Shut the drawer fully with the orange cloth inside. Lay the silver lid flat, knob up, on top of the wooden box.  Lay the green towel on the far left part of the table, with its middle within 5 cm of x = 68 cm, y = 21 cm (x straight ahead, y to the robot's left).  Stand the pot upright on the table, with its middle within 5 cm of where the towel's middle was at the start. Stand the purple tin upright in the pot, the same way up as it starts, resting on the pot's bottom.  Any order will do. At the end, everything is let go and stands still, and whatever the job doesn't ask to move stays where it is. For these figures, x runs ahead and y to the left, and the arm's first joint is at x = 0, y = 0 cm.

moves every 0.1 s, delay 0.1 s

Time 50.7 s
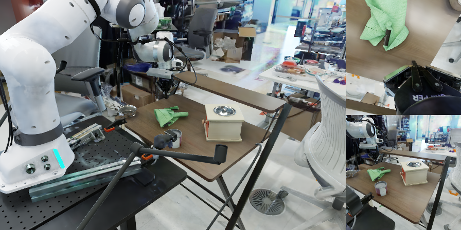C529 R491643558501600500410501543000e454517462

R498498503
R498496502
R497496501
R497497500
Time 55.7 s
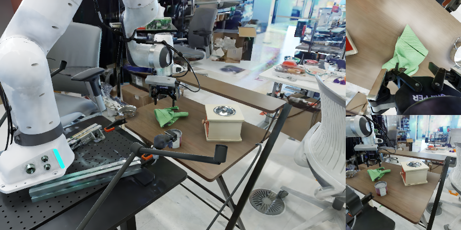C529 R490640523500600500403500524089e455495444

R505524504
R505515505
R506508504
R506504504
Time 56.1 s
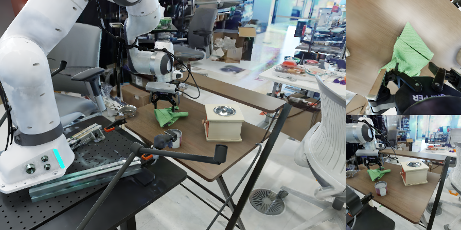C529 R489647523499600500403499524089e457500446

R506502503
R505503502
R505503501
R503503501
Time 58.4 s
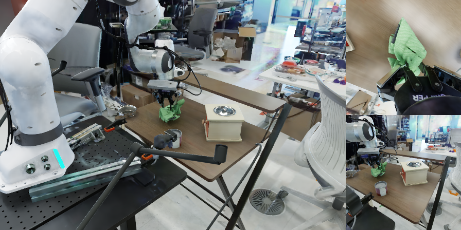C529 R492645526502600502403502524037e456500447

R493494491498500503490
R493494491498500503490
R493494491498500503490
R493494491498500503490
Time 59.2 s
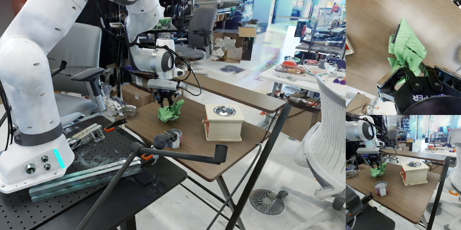C529 R491644524500600500403500525037e457499446

R499497500
hold
hold
hold
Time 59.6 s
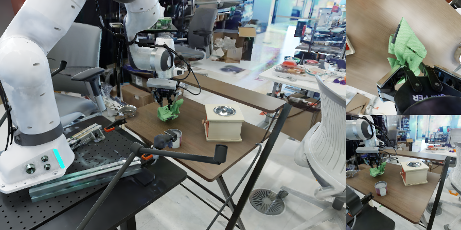C529 R491643523499600500403499524037e456498446

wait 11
R501496504
R501491507
R501485519
R500480529
R499483542
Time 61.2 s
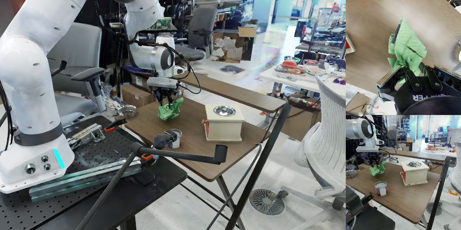C529 R491641526499600500403499524037e456498446

R499489551
R499496556
R500504560
R501511558
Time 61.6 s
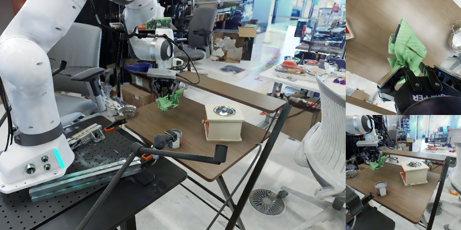C529 R490635538500600500403500523037e454500450

R503515556
R505521546
R506524538500503500490
R506527527499503499490
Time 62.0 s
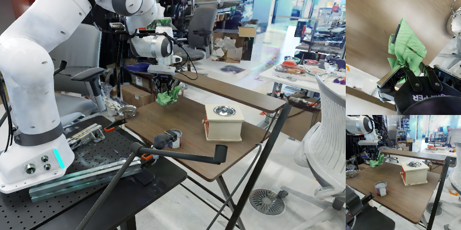C529 R489636551499600500402499522037e453507457

R507527520499503499490
R507521513499503499490
R507515509499503498490
R507509506499503498490
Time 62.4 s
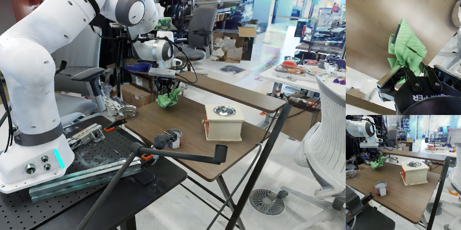C529 R489641557498600501402498522037e454514461

R506506504499502498490
R505505503499502498490
R504506502499502498490
R503506502
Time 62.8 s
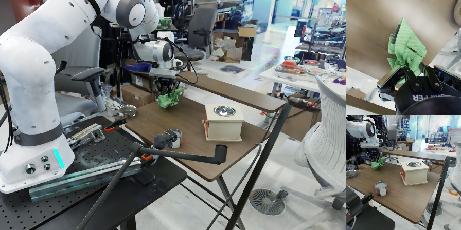C529 R490642558498600501403498523036e454516462

R502505501
R502503501
R502501500
R502500499
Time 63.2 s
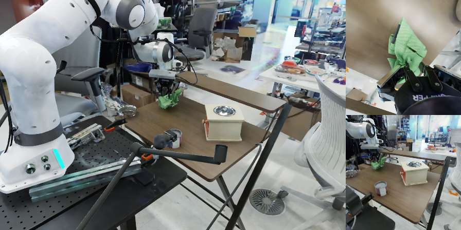C529 R490644559499600500403499524036e453517463

R502499499
hold
hold
hold
hold
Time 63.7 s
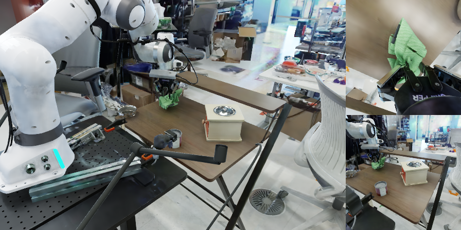C529 R490644559500600500403500524036e453518463

hold
hold
R499499499500500500540
R499499499500500500540
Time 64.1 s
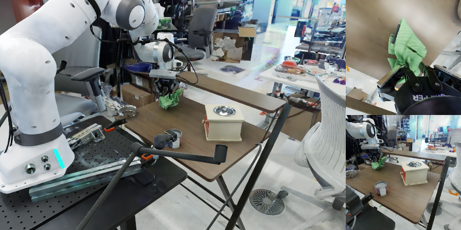C529 R491644559500600500403500524036e453518463

R499499499500500500540
R499498499500500500540
R499491499500499500535
R499484499500499500525
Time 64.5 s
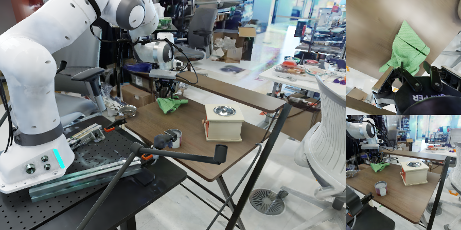C529 R491644559500600500403500524068e453517463

R494470495500497500516
R489458491500496501506
R475460480499494501500
R463466469499493501500
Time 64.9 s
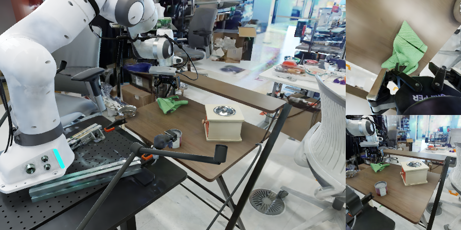C529 R490638559501600500403501523089e452514462

R448483455499492501500
R438498446500491501500
R432508441501491501500
R430512438502492501500
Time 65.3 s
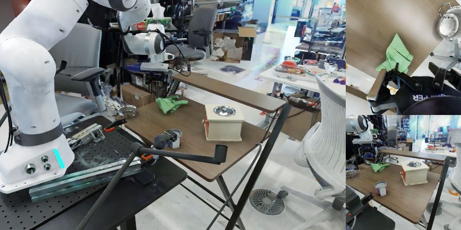C529 R477634551500600498401501516089e449503458

R435509441502493500500
R441505446502494500500
R455500458502495499500
R466496469503496499500
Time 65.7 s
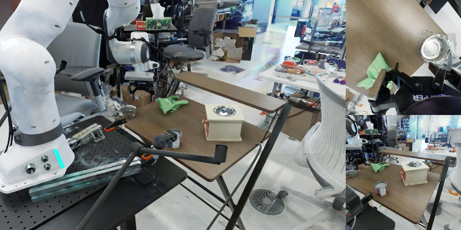C529 R459640535499600497400499509089e445495454

R480493482503498499500
R490491490503499499500
R497491496503500499500
R499492499503500499500
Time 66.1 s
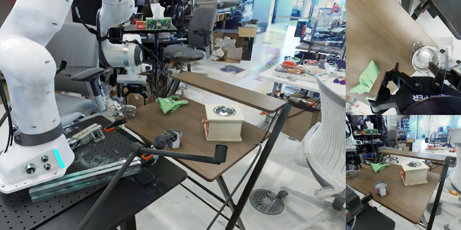C529 R453641530499600497400499506089e443491452

R499493500503500499500
R499494500503500499500
R499495499
R500496498
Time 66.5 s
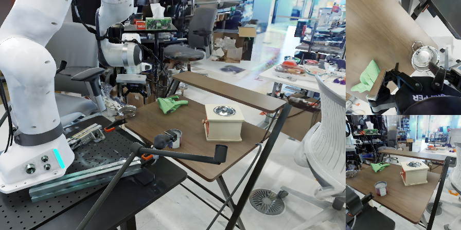C529 R452640530499600499400499506089e442490451

R501497499
hold
hold
hold
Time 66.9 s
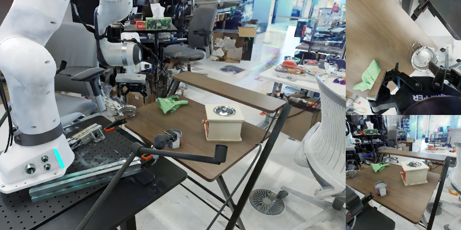C529 R452638529500600500400500506089e441489450

R499502501
R499502501
R499502501
R500502501
hold
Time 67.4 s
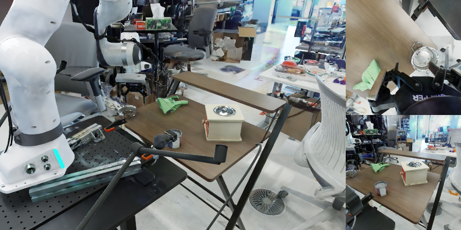C529 R452638529500600500400500506089e441489451

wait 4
R499509502500500501460
R499516502500500501460
R499526502500500500460
R499533503500500500464
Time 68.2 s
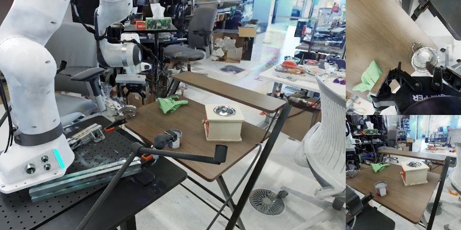C529 R452640529500600500400500506071e441490451

R500533504500500500475
R500530506500500500484
R502520507500500500495
R503512507
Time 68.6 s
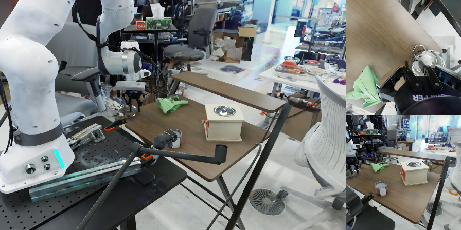C529 R451648528500600499400500507040e442494455

R503505507
R503502506
R503502505
R502502504
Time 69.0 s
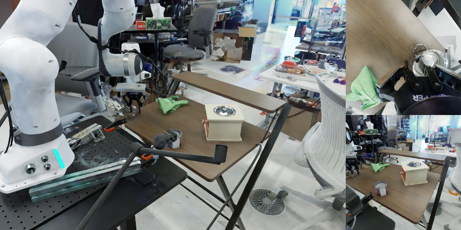C529 R452650529500600500400500507040e443496456

R501503502
R500502500
hold
hold
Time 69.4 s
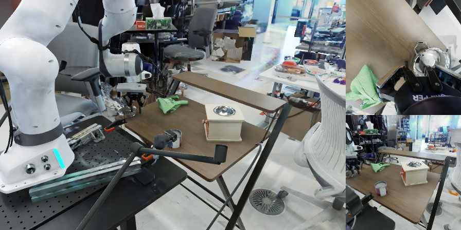C529 R452650530500600500400500506040e443496457

hold
hold
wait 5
R500499499500500500461
R500499499500500500461
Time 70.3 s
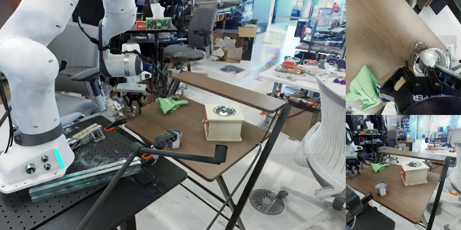C529 R452650530500600500400500506039e443497457

R500499499500500500463
R500499499500500500473
R500499499500500500484
R500499499500500500493
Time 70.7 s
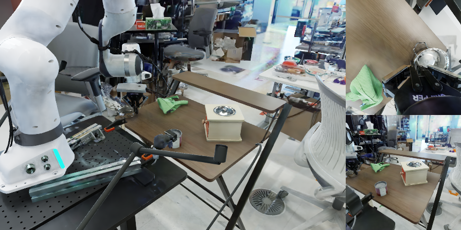C529 R452650530500600500400500506008e443496457

R500500499500500500493
R500500499500500500493
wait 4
R501493498
R503485497
R508467494500501500493
R513451491
R524439485500502501493
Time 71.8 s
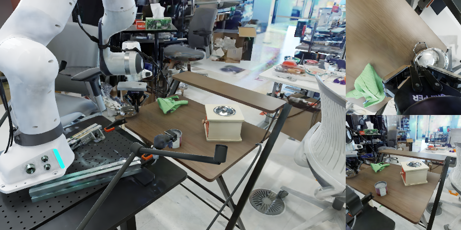C529 R454647530501600499400501507007e443494455

R533432478500502502493
R546444470
R555458464501501502493
R560483461501501502493
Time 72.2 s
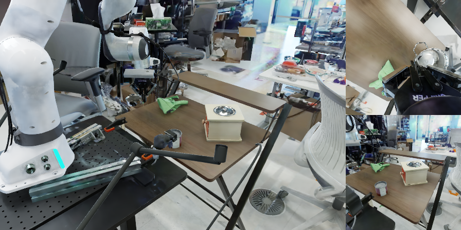C529 R467631525502600499401502510007e443485445

R562502461501502503493
R559519465502502503493
R558530470502501504493
R547543483503501503493
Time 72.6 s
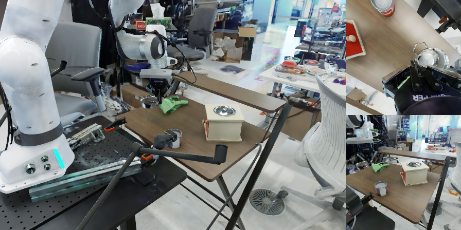C529 R485629513503600497401503513007e446483438

R538554495504501503493
R524553505505500502493
R515548511504499502493
R509537514504498501493
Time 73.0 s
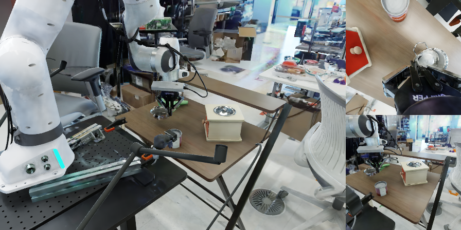C529 R497641504500600496401501517007e454491438

R508528515504498500493
R507517514504498499493
R507510513504498499493
R507506511503498499493
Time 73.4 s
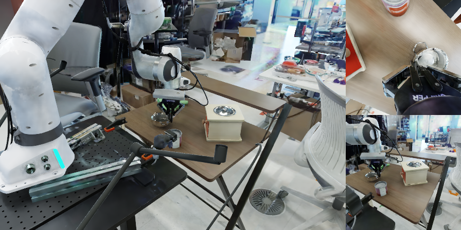C529 R497649504498600497401499517007e458496441

R507504511503498499493
R506504510503498499493
R506505509503498499493
R505505508503498499493
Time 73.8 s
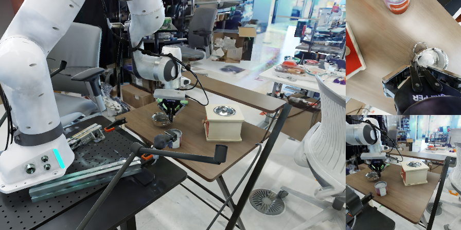C529 R498649505499600498401499516007e459497441

R503505505
R502503503
hold
hold
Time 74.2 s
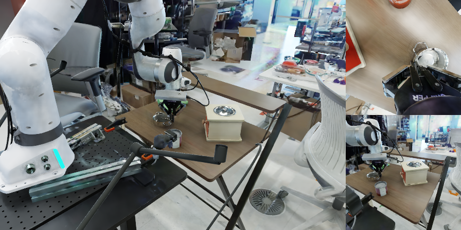C529 R499650507500600500401500515007e459498442

hold
hold
hold
R499501499500501500540
R499500499500501500540
